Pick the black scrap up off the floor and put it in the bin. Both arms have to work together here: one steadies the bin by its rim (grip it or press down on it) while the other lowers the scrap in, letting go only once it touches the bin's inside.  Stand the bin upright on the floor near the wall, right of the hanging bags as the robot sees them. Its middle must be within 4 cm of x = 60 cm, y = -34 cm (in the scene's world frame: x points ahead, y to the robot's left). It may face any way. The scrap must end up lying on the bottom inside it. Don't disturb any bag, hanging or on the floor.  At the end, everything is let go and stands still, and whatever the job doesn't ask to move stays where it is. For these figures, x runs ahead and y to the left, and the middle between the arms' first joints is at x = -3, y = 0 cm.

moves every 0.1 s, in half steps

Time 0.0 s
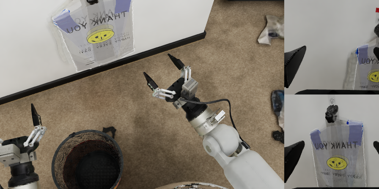C567 R506677353437472573572515568100e602683222 L415662316479476595598495521100e459679157

R492510491495498494460
R483520480492494487460
R473530466486490479460
R467538458481488473474
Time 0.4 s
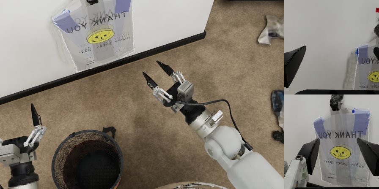C567 R502682349432486572571513570055e605681221 L415662316479476595598495521100e459679157

R463540451481486473486
R462540448482486471494
R461540450480486471500
R459536449480486471500
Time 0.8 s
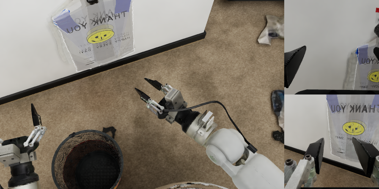C567 R495693340425512565566510574045e611677222 L415662316479476595598495521100e459679157

R459536449482486471500
R459534451481486473500
R460534454481486473500
R459532456483486474500
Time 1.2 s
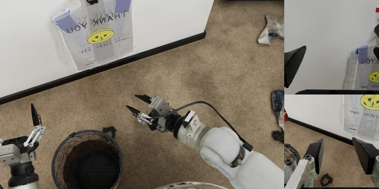C567 R488703330425538554561508579045e612677229 L415662316479476595598495521100e459679157

R457532457484486472500
R457532457482486471500
R454528458483486476500e534474670
R452526460483486476500e557422757
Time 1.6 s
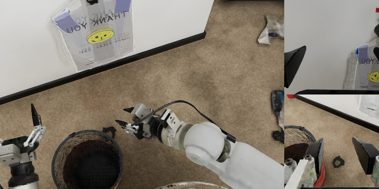C567 R479709322428555543557511581045e611680242 L415662316479476595598495521100e459679157

R473544460486482466500e535400767
R482542471489484467500e494414710
R485528487495488475500
R488510498500492487500
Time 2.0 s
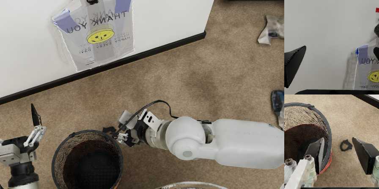C567 R474717313438573529551510585045e612665284 L415662316479476595598495521100e459679157

R489510496499494491500e479474559
R487514489495496490500e473474559
R486510491497496491500
R485506493498496493500
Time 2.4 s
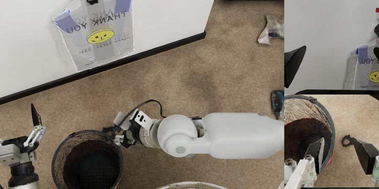C567 R473719312442577525550509586045e608661292 L415662316479476595598495521100e459679157

R486508491495496494500e478482537
R487508494495496494500e479478540
R489506496497496495500
R489506494497496495500
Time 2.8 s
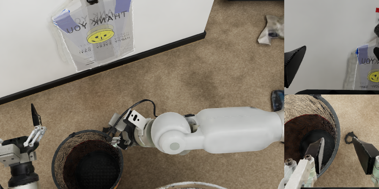C567 R471721309445581520548511587045e604658299 L415662316479476595598495521100e459679157

R493506496e482478530
R494500500e490480524
R501500504
R501500504
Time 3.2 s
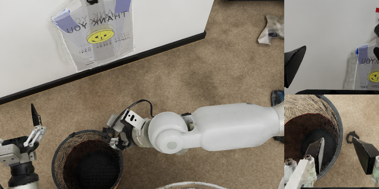C567 R470722309445581519547511588045e602656302 L415662316479476595598495521100e459679157

hold
hold
hold
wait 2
R492518506
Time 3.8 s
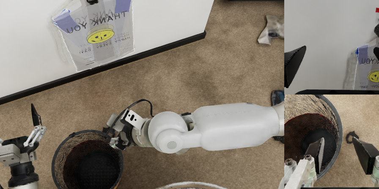C567 R470722309445581520547510588045e602656302 L415662316479476595598495521100e458679157

R484536510
R474554511e465498525 Le450488486
R467564511e457496530 Le436484482
R477546512 L506502500
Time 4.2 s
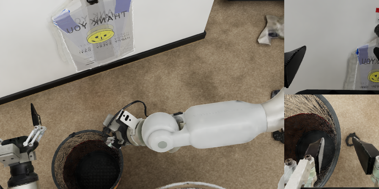C567 R466732312445581520548511587045e597656306 L415662316479476595598495520100e452678155

R474540511
R464544508e454498525 Le459488491
R469540505e455490530 Le451486491
R477530505
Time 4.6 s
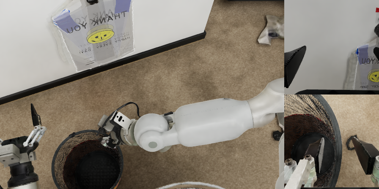C567 R461740314445581520548511587045e590656309 L415662316479476595598495521100e449677154

R485512501500500500460
R490504497500500500460
R495500494500498500465e494496506
R495500496500498500485
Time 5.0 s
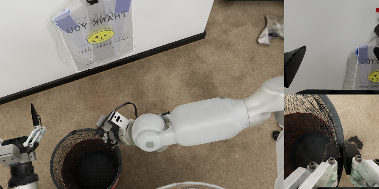C567 R460741315446582520547510587007e588655310 L415662316479476595598495521100e448676154

R496500499500500500493
R496498499500500500493
R497498497500500500493
R501486498 L504514499492500499500
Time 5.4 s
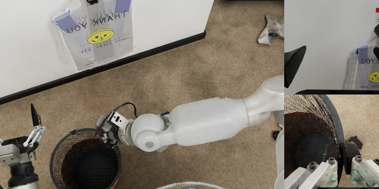C567 R460741315446582520548510587007e588655310 L415663316479477595598495521100e447676153

R504472501 L509526499484500497500
R522464509499504502493 L518540497472502495500
R540464525501508503493e538454512 L523548495466502495500e478474476
R561476532501512503493e550448507 L523546493466502495500e479478481
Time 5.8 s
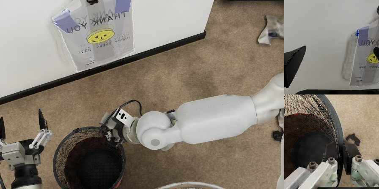C567 R465737316446582521550511586007e593651311 L418673315479498598598496521100e445672150

R571486535504510501493 L525546493466504494500
R553494523503508499493 L516528497478502495500
R552496521500508500493 L514526496478502497500
R560492523499510502493 L516544495470502497500
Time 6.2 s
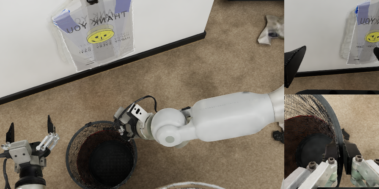C567 R476736321447581525555511583008e601645309 L422682314480519596598497521100e443671149

R554496521500510500493 L513526498478502497500
R555496519500508500493 L515524500480500496500
R561492519499510502493e548468482 L517538499472500495500
R555496519500510500493 L516526501478502495500
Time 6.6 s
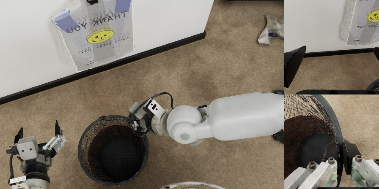C567 R487736325449582528561511579008e610641306 L425690313482537591598497521100e440674153

R557496518501508498493 L515522500480502496500
R560492517500510500493 L516538497472502495500e460522540
R553494517502508501493 L512526502480502498500e447512536
R556496516502508501493 L512524502479502500500
